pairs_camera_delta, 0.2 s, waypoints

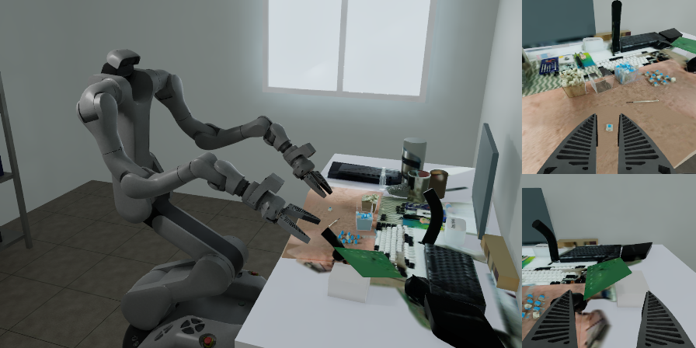R 158 174 1469, 85 51 -13, -34 33 -88, 119. L 266 76 1937, 62 74 -26, -63 27 -73, 36. Base. Camera 809, 0 -94 -34

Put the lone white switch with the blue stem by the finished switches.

R: position x=+0 y=+0 z=+0 grip=-1 | L: position x=-2 y=+2 z=+5 rotation rx=+0.2 ry=+1.0 rz=+0.9 grip=+2 | base forward=+0 left=+0 turn_left=+0.0
